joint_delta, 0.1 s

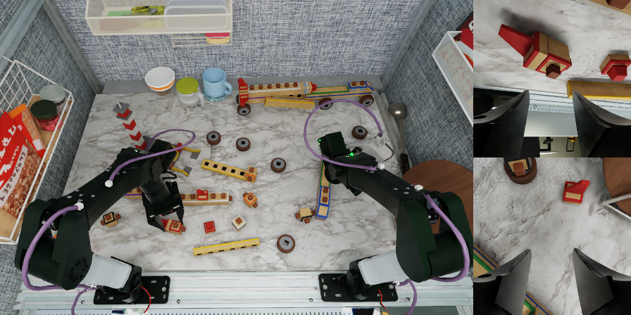R joints 13 85 48 -34 52 65, 297 -355 77, 36 -73 -58, -89 -46 3, 49. L joints -20 84 54 -64 7 -39, 168 203 70, -11 -9 -99, 34 -94 5, 49. Camera -117 3 859, 54 1 -84, -1 -100 -2

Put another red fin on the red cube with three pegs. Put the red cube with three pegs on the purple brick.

R479512431654623466501 L467515533482466612501
